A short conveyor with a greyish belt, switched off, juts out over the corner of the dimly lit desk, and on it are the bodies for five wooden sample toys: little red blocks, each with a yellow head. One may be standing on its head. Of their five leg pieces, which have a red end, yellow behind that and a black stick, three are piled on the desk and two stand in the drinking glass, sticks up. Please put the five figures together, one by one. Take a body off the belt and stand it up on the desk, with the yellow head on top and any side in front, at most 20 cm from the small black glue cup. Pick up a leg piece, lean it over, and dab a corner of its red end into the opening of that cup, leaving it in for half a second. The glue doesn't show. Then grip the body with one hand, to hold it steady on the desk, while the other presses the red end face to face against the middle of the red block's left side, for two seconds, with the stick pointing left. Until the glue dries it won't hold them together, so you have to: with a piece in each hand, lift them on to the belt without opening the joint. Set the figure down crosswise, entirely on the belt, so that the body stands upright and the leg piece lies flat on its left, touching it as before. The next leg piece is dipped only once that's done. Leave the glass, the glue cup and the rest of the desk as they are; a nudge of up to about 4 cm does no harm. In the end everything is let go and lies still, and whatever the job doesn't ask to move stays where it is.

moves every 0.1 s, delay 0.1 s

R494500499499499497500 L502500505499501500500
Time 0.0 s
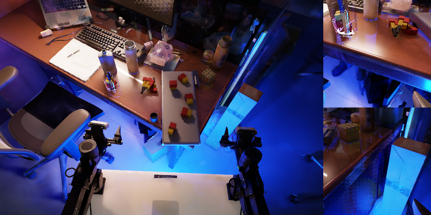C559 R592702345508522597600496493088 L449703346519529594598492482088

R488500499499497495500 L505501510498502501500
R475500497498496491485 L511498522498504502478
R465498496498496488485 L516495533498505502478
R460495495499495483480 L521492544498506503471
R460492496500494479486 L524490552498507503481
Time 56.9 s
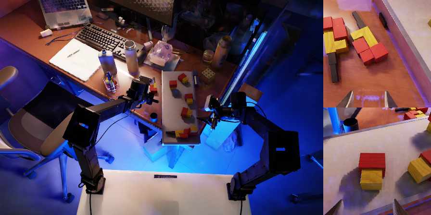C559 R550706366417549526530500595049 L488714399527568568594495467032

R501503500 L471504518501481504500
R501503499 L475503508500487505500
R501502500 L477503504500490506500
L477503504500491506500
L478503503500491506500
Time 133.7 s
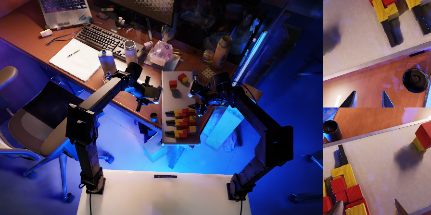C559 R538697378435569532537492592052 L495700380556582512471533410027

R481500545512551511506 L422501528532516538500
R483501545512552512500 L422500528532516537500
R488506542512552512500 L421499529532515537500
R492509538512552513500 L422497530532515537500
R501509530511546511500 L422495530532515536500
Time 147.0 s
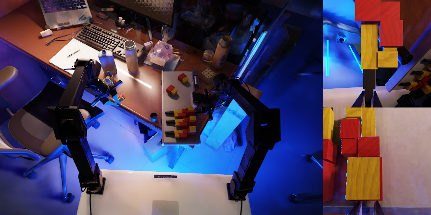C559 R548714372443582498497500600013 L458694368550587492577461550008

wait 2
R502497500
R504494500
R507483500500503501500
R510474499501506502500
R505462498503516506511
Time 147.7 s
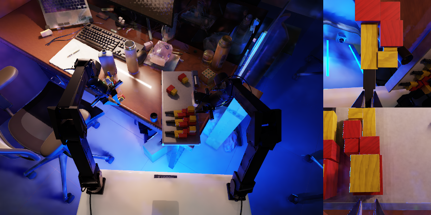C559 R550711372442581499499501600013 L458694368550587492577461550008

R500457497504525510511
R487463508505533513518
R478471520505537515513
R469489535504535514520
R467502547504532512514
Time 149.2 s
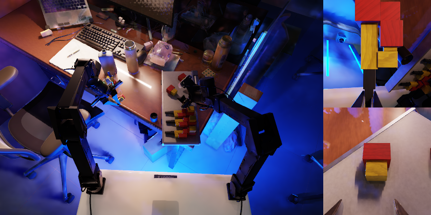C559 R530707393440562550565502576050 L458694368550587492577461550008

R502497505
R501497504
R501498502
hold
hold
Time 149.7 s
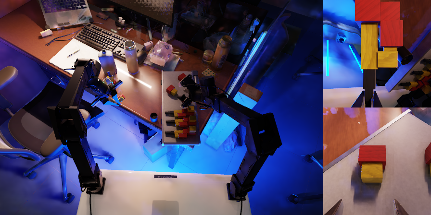C559 R531706394441561552566500575050 L458694368550587492577461550008

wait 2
R497503503
R494505505
R487509510
R482511513501501501500
R482513514
R484512513
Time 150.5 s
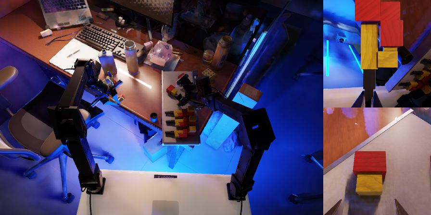C559 R526711398441562553567500575050 L458694368550587492577461550008

R489507510
R492504506
R495500503500500500466
R497499501500500500466
R498499500500500500480
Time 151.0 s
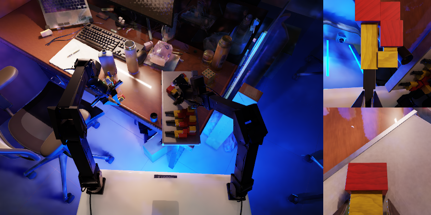C559 R523714402442561553567499574032 L458694368550587492577461550008

R499501499499500500489
R499501499499500500489
R498500499499500500489
hold
hold
hold
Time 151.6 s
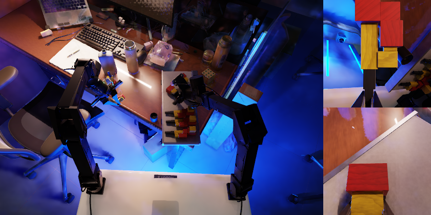C559 R522714402442561553567500574028 L458694368550587492577461550008

hold
R500496500
R500491500
R499484499503495496490
R497478498505491492490
R492479495510482484490
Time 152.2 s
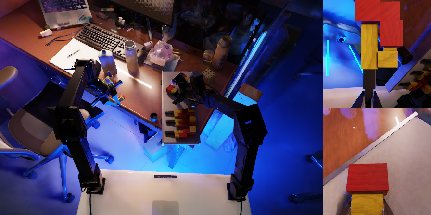C559 R522711402442563552565498576028 L458694368550587492577461550008

R489486492513476477490
R486493489515471472490
R486499488515469470490
R485502487515469469490
R484501487515469469490
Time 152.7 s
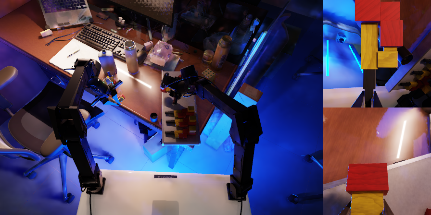C559 R515705399449574543523463590028 L458694368550587492577461550008

R482502487515469469490
R482503487515468469490
R483504487515468468490
R483504488516469468490
R484505488516469469490
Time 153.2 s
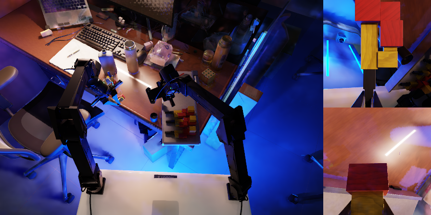C559 R504705394467585541456448573028 L458694368550587492577461550008

R484506489515469469490
R485507491515469469490
R486508491516469468490
R489509493516470468490
R490509495516470469490
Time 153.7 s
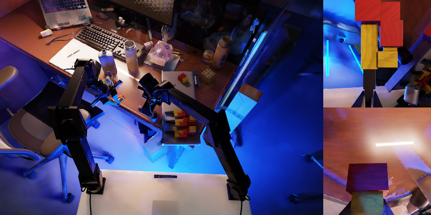C559 R494708389487586550409469528028 L458694368550587492577461550008

R493511498513475475490
R495514500511480480490
R499516501507489487490
R501516502504495493490
R502510502502498497490
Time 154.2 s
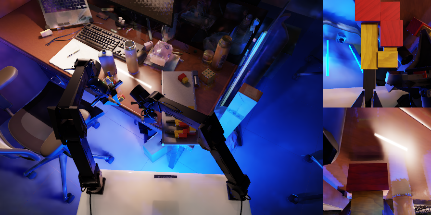C559 R490715387495581559400498495028 L458694368550587492577461550008

R502506502
R503502502
R503501502
R503500501
R503500501
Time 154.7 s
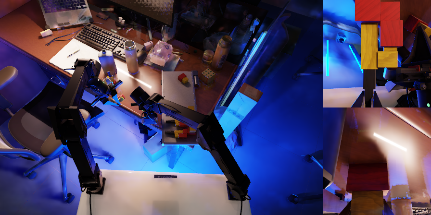C559 R490717387495580560400499493028 L458694368550587492577461550008

R503500501
R504501501
R503501501
R502500501
R502500500
R502500500
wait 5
R500500500500500500514
R499500500500500500512
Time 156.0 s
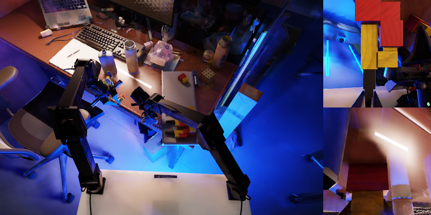C559 R490717388496580560400500493029 L458694368550587492577461550008

R498499499500500500508
R497498499
R497494496
R497490492
R497480485500501503500
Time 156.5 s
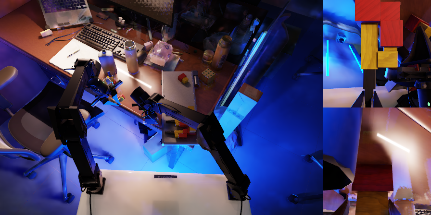C559 R491717387498580559400502493038 L458694368550587492577461550008

R498471480500501504500
R501474483494507508500
R504481488488513511500
R507491495480520517505
R509501500476525521505
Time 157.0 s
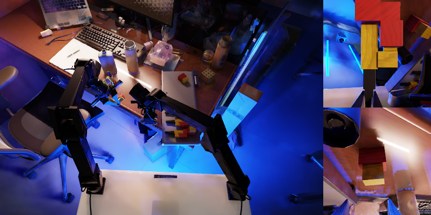C559 R492705381495585553400491504040 L458694368550587492577461550008

R510507502473527522506
R508506501472528523500
R505504500471527524500
R504503500471527524500
R504502500472527524500
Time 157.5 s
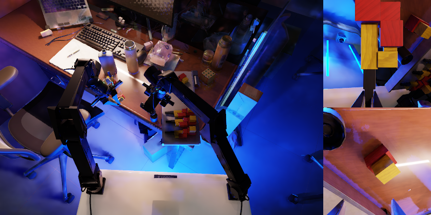C559 R499706384479595522421471553046 L458694368550587492577461550008

R503501500472528524500
R502499502472528525500
R500493504473528526500
R499491505475527526500 L504500498500501500493
R498491505475526526500 L508500496500503500493
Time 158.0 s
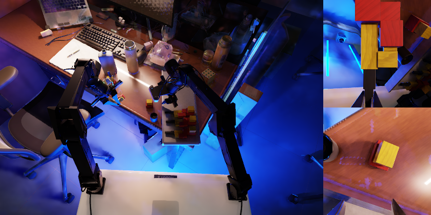C559 R505709386451587499465482592046 L458694368550587492577461550008

R496490504481520522500 L523501488499508500493
R495489504486515517500 L536501482499513500493
R493489501493508511500 L549501476500519500493
R492490500497503508500 L554501474500521500493
R493491499499500506500 L553502474500521501493
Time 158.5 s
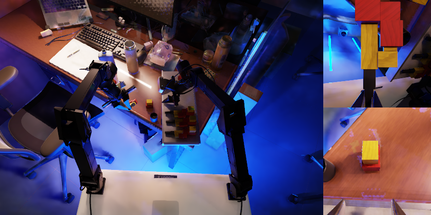C559 R507709388433574497494500600046 L474694360547586481585460534008

R493492498499499505500 L550502476500519501493
R494493498499499504500 L536502483500514501493
R494493498500499504500 L524503489500509501493
R495494499500499503500 L510503496500504501493
R497496500 L502503500
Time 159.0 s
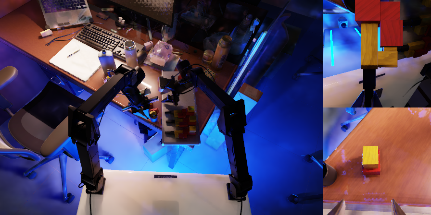C559 R506708388431572496494500600046 L493693350542586470591459510008

R498498499 L499503502
L499503501
L499503501
L499503501
L499502501
hold
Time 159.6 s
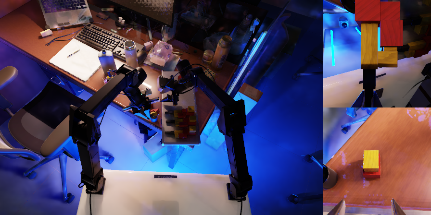C559 R505707388430571496494500600046 L493694350541586470591460509008

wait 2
L500503500
L500507500
L499512500
L499515501500499500493
L500515501
L500513502
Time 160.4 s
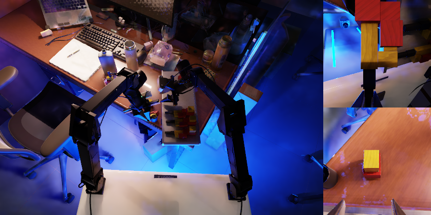C559 R505707388430571496494500600046 L493699350540586470591461510008

L500508501
L500504501
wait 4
L500498499
L500495499
R499501500 L498487501501501500493
